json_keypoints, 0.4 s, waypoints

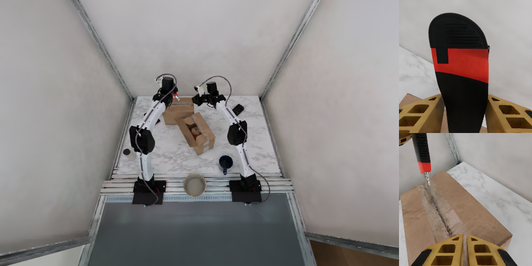R 562 38 203, 36 83 -43, 82 -50 -28, 1. L 594 187 286, 89 10 -44, 30 -85 42, 37. Camera -157 1 984, 49 -1 -87, -1 -100 1
{"right": {"points": [519.1, -61.8, 255.1, 553.0, 43.1, 206.4, 570.5, 32.4, 200.4]}, "left": {"points": [486.5, 175.2, 338.8, 602.4, 162.9, 298.4, 585.2, 211.5, 274.4]}}

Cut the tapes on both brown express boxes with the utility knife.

{"right": {"points": [527.7, -62.6, 235.1, 560.0, 42.6, 186.1, 576.7, 32.9, 180.4]}, "left": {"points": [487.6, 168.5, 325.7, 597.5, 173.5, 276.6, 591.0, 190.4, 268.0]}}
